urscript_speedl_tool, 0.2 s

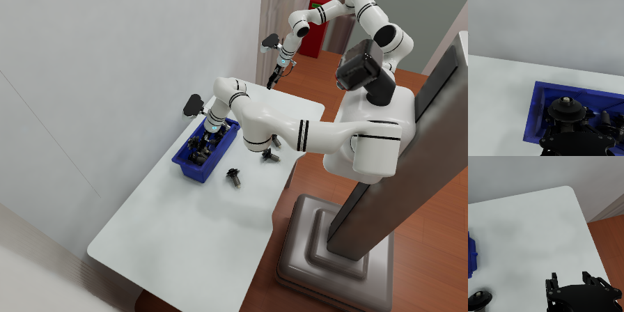R 183 809 1075, -18 97 19, 63 -4 77, 52. L -131 793 668, -37 92 12, 27 -1 96, 26. Camera 971, 0 79 62, 100 0 0

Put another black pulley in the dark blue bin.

speedl(in_tool([0.000, 0.000, 0.000, 0.00, 0.00, 0.00]), a=5) # right
rq_move(43) # right
speedl(in_tool([0.040, 0.031, 0.046, 0.00, 0.00, 0.00]), a=5) # left
rq_move(255) # left
